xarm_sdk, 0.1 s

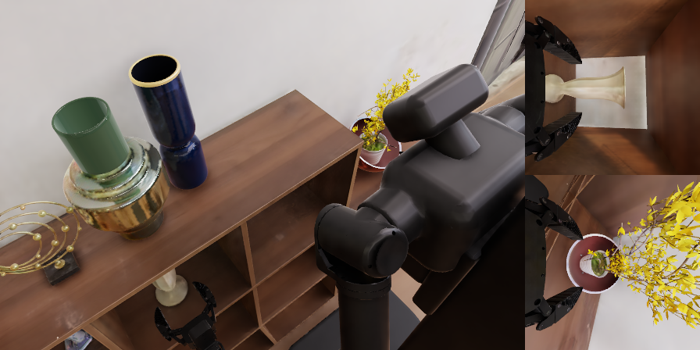R 305 -394 148, 80 27 -53, 31 -95 0, 105. L 335 513 145, 100 1 -1, 1 -100 0, 105. Camera -165 514 1142, 53 -34 -78, -60 -80 -5
right.set_servo_cartesian([304.9, -394.0, 148.0, -179.6, -57.9, 17.8])
right.set_gripper_position(850)
left.set_servo_cartesian([335.2, 513.3, 144.8, -139.9, -89.6, -39.3])
left.set_gripper_position(850)

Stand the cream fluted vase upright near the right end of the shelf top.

right.set_servo_cartesian([304.9, -394.2, 147.9, -179.6, -57.8, 17.8])
left.set_servo_cartesian([367.1, 513.6, 147.9, -97.1, -89.8, -82.3])
